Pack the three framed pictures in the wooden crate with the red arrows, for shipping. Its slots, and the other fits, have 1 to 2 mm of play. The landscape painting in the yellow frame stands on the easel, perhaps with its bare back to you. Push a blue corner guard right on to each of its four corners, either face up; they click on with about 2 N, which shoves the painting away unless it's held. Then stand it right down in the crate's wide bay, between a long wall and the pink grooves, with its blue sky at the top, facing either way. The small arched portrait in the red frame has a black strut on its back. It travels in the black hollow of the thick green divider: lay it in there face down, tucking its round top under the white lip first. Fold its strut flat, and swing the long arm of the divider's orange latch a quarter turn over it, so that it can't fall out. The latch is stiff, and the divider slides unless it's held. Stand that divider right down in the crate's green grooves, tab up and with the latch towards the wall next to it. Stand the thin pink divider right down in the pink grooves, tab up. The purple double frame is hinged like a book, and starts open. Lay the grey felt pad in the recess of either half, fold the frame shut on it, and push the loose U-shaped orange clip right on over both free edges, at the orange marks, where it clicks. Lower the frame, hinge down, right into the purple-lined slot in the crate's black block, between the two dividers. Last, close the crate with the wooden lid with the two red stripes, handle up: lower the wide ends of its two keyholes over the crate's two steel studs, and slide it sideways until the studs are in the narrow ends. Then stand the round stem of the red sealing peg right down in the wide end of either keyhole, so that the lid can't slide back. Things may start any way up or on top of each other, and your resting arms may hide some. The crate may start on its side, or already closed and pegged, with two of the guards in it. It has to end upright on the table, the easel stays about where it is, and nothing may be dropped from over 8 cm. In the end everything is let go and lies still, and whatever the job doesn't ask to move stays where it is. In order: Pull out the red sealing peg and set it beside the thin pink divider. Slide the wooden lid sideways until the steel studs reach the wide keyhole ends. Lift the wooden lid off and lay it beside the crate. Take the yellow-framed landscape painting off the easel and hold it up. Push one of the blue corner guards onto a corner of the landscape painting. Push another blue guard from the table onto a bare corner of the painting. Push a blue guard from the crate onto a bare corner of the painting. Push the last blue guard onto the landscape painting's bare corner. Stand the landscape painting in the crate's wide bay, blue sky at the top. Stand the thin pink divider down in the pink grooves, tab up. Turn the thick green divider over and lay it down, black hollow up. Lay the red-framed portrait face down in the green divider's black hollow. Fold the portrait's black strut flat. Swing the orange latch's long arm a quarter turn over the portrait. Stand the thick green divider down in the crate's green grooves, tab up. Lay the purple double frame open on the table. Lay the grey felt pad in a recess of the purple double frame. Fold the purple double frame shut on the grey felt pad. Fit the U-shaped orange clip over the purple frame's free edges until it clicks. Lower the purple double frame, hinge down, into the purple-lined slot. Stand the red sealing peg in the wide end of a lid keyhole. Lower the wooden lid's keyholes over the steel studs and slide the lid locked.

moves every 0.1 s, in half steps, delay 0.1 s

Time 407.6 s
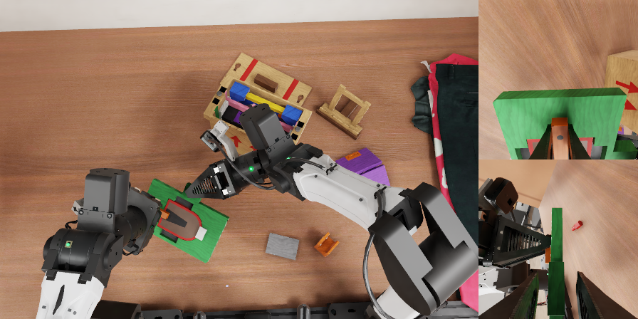C570 R480688301410535475522587544011 L464693293522587544541451577012

R501496502501500502490
R501498502500500500490
R501498502500500500490
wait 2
L498500501500500500526
L498500501500500500526
L500500500500500500518
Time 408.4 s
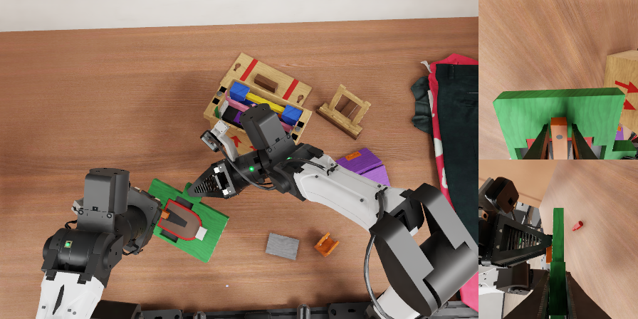C570 R481688301410536475522587544012 L464692294522587545541450576027

R500496500 L501504497
R499496498 L499504498
R497496499 L498504496
R497496499 L500492504503500501500
R499496498 L501478511506500499500
R499496498 L498472505
R499496498 L497472497
